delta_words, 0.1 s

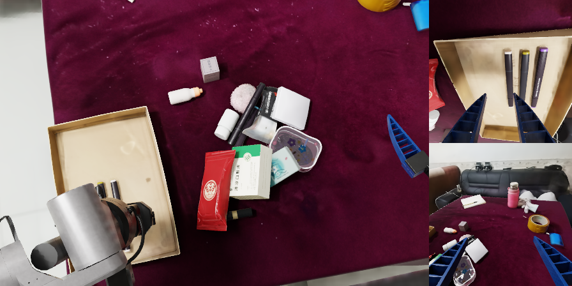R 327 755 249, -47 24 85, 88 3 47, 102. L -166 935 94, -1 98 17, -98 2 -18, 41. Camera 1010, 0 97 25, 100 0 0

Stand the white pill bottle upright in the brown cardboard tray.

L right 39 up 11 away 48 tipaway 3 cw 9 tipright 4 open 1
